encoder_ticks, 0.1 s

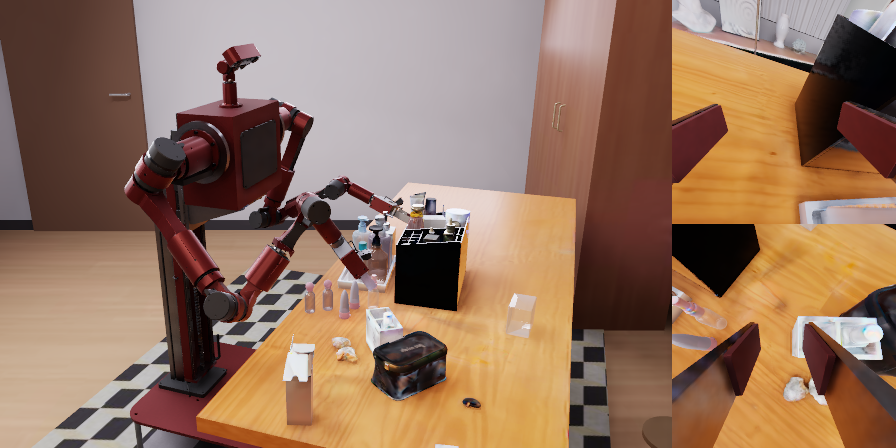R joints 141 -73 -115 -104 43 105 7, 494 -186 169, 47 33 -82, 58 -82 0, 36. L joints -69 -96 106 -140 18 52 -24, 472 409 141, 93 -3 -37, 8 -95 29, 92. Camera 944 -1679 903, -32 88 -34, 94 34 0
3656,1214,740,863,2540,3239,2124,36,1268,961,3254,454,2254,2644,1780,92

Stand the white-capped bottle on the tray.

3660,1278,774,914,2594,3202,2051,35,1268,961,3254,454,2254,2644,1780,92
